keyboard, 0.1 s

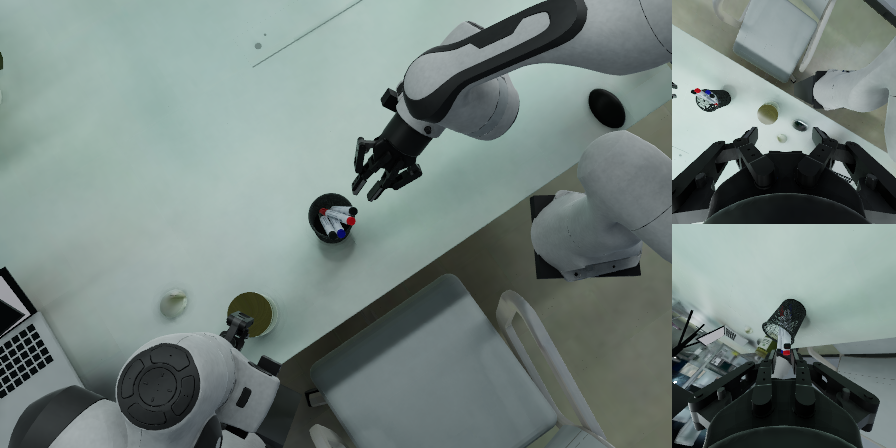R 65 995 229, -50 63 -59, 86 43 -28, 26. L -148 824 -64, -1 100 -2, -44 -2 -90, 85. Camera 1159, 1 99 16, 100 -1 0

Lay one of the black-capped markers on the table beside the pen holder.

R> a1 f2 s1 L> a1
